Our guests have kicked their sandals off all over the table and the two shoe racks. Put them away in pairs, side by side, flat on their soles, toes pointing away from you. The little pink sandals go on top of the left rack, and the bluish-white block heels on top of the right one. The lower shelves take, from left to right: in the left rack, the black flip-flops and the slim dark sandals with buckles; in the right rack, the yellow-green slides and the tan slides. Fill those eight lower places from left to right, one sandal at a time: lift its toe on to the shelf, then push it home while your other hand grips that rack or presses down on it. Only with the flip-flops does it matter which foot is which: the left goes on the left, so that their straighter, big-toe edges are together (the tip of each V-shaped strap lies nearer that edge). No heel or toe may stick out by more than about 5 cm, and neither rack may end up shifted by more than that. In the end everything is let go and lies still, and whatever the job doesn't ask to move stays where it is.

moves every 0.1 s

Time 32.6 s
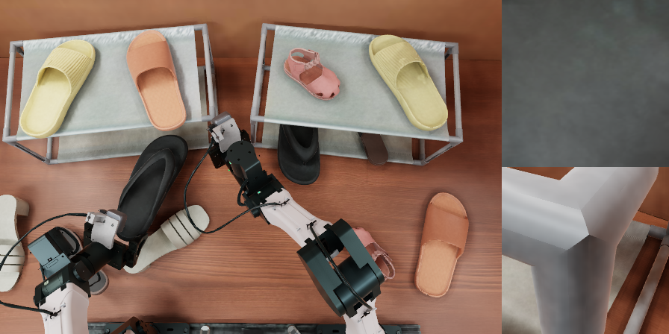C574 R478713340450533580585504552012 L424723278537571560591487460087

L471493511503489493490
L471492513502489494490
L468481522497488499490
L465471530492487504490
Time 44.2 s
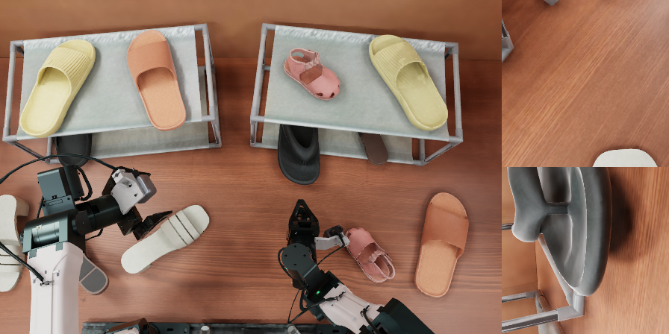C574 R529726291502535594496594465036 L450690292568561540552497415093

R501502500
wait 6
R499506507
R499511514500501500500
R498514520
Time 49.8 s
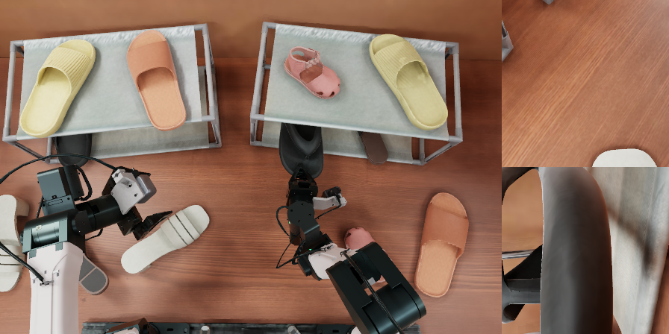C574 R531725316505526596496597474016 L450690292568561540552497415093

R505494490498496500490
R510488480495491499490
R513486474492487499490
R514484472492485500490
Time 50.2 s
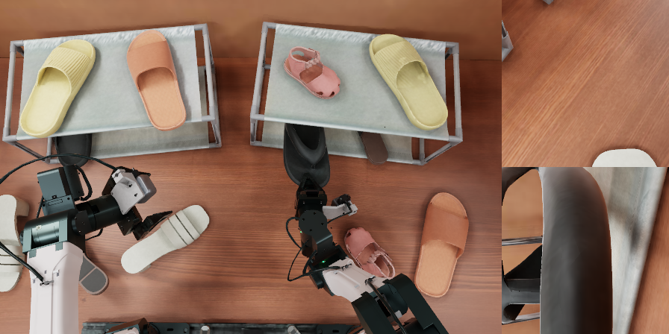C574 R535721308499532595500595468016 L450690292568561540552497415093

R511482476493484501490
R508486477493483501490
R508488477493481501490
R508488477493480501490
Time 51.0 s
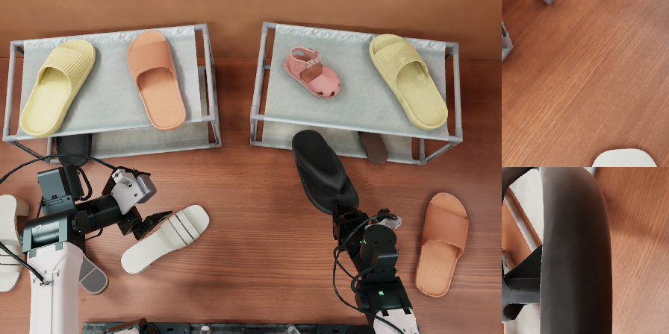C574 R550715289475552582512585449016 L450690292568561540552497415093

R503474486500467501490
R500477486501464501490
R497482488502462502490
R495486490504461503490
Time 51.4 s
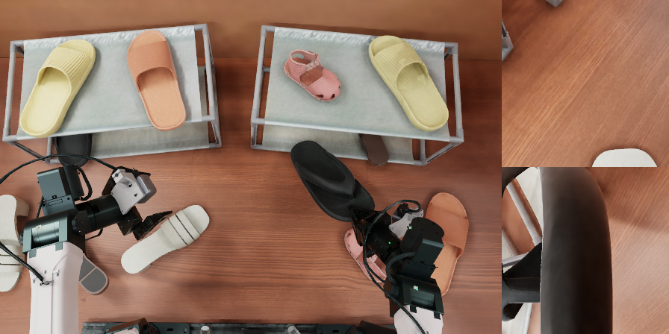C574 R557710285457557570526582449016 L450690292568561540552497415093

R493489493505461504490
R492491496506461505490
R491493500508462505490
R495489509512465505490
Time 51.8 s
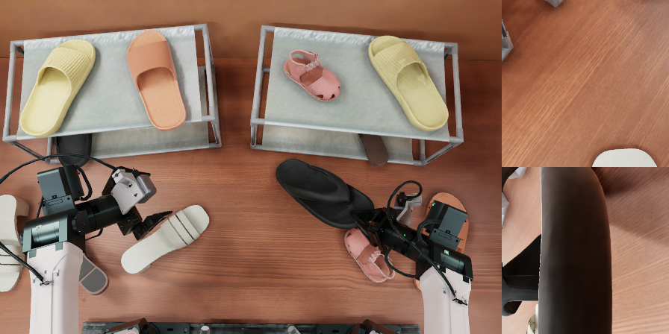C574 R557711282435559547539580454016 L450690292568561540552497415093

R495490513513467505490
R495490517514469505490
R494492521514471505490
R491494523513472506490
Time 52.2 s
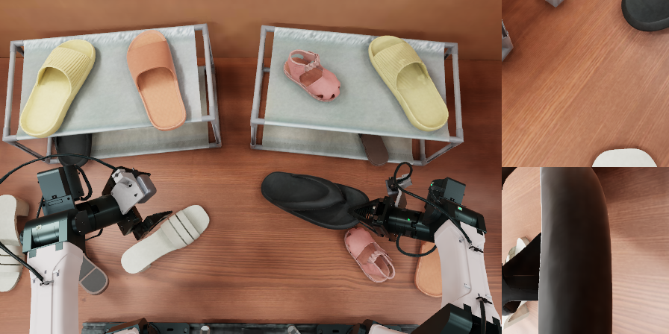C574 R557712284422557525550581470016 L450690292568561540552497415093

R486501523512473507490
R483507523510474508490
R485513520508480508490
R488516517507485508490
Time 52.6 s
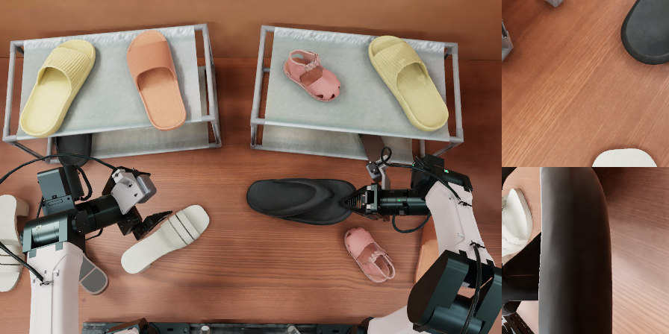C574 R553715289416554506553584490016 L450690292568561540552497415093

R491515512505490507490
R491516509502492506490
R493513505500495505490
R495510503498497504490
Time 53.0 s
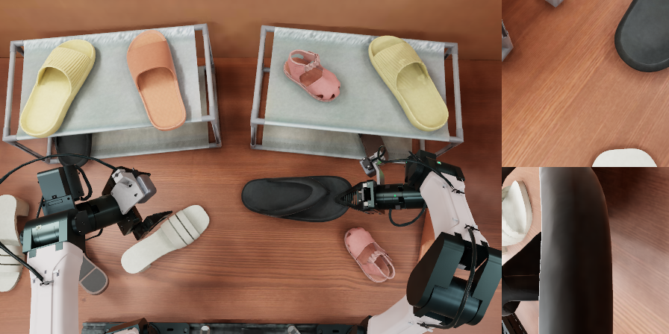C574 R552718292414550503550586499016 L450690292568561540552497415093

R496508502497498503519
R496507502496499503519
R496507502496500503514
R497504504496501504500
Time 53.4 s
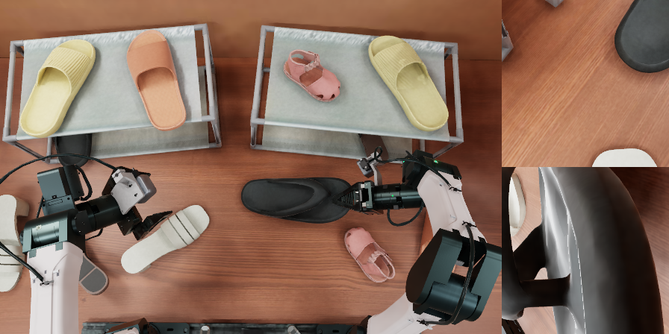C574 R551720291414551501551586499033 L450690292568561540552497415093

R498501504497501504500
R498498503499501503500
R501504503501501503500
R504511503
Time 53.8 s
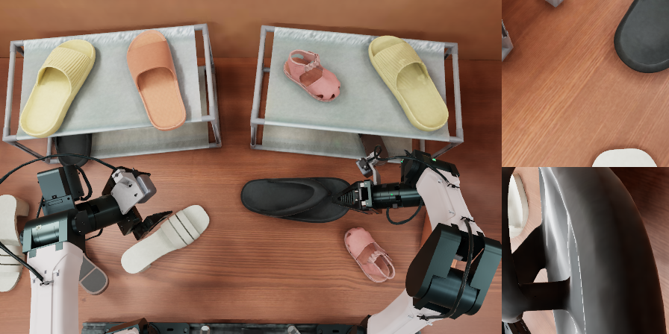C574 R551721292413549500549587497033 L450690292568561540552497415093

R507518502
R509521502
R509522500
R510523499
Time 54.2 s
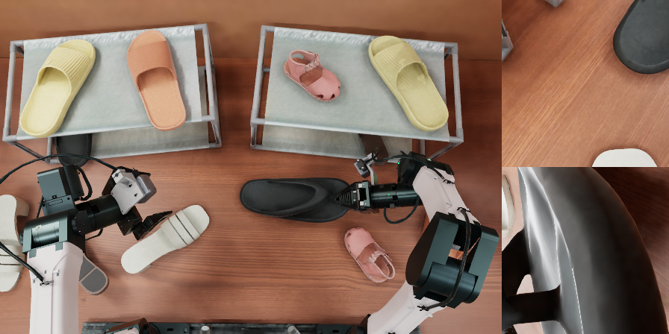C574 R552728293412548499548588499033 L450690292568561540552497415093

R508517498
R508516496
R507515496
R507516495
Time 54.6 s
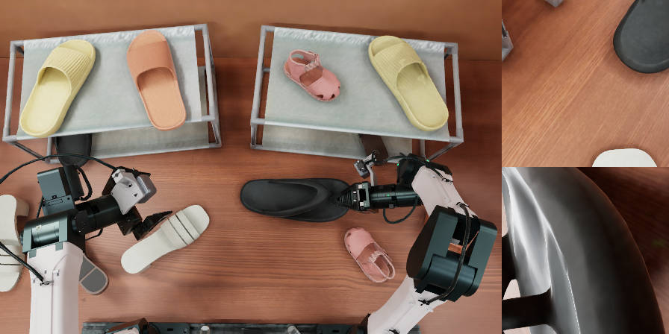C574 R553732294412548500548588500033 L450690292568561540552497415093

R507515494
R506514494
R506514494497502500500
R505512493497502499500
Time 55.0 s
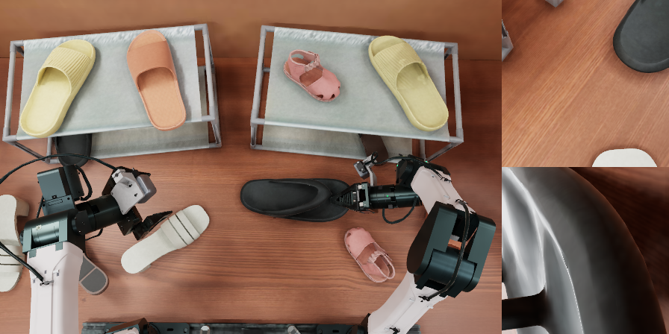C574 R554735294412548500548588500033 L450690292568561540552497415093

R505512493497502499500
R505512492497502500500
R505511492496501500500
R505510491496501500500
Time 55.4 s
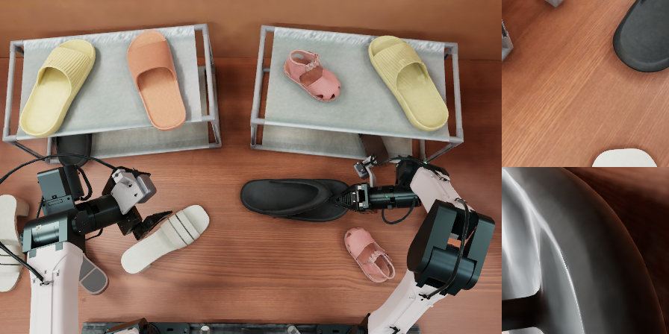C574 R554736294412548500548588500033 L450690292568561540552497415093

R504507492497501500500
R504505493
R504505493497501499500
R504505493497501499500
R504505493
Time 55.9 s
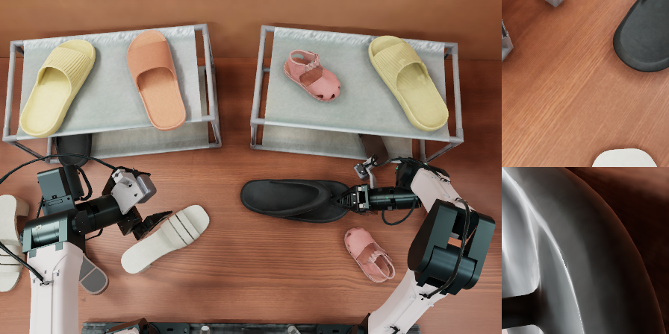C574 R554737293412548500548588499033 L450690292568561540552497415093

R503504495
R501503497
R500502498
hold
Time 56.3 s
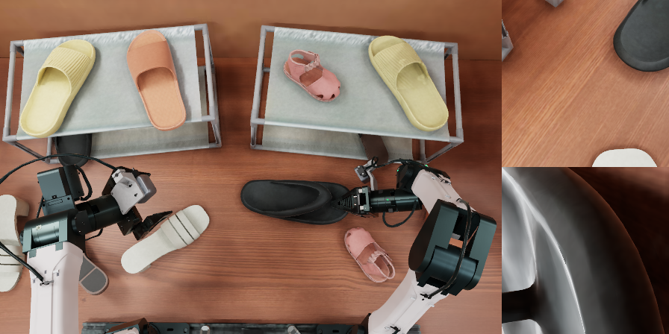C574 R555738292413549500549587497033 L450690292568561540552497415093

hold
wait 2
L508508501500504498500
L516517502500508497500
R507499501 L523524502500511495500
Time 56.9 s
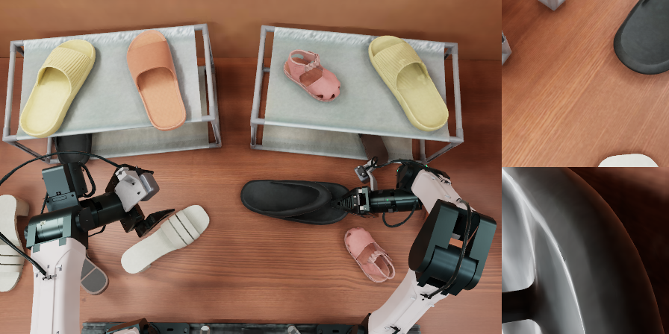C574 R555738292413549500549587497033 L452692294570560538549497413093

R515499501 L527529498499513494500
R525499502 L527529497499513493500
R532497507504499499500 L527528497500514493500
R531489508506498498500 L528527496500514493500
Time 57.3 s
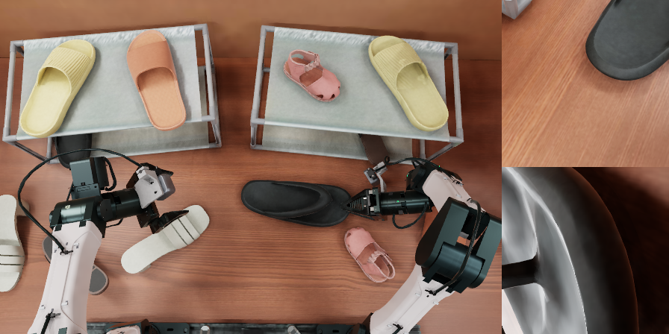C574 R562738290411546499546588491033 L460701295577557528538494408093

R528482507507497498500 L528527496500514493500
R515476508509499495500 L528526495500513493500
R505475510512500493500 L527526495500513493500
R491468511514502491500 L530528495499514492500
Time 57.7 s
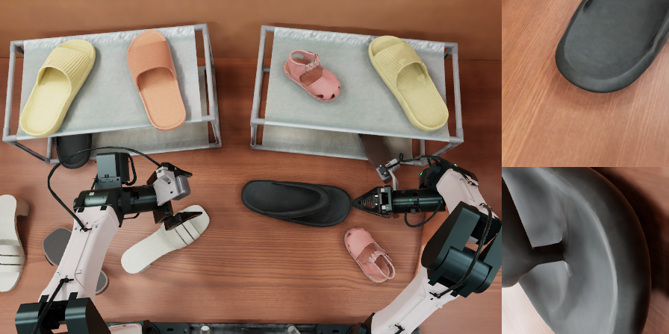C574 R567733292413549504549587497033 L468710296583553517525493404093

R479460510513505490500 L532531495499515492500
R469457510511506492500 L533532495500516491500
R474466506505505496500 L524520496501511493500
R477470505502506499500 L521515500502511494500
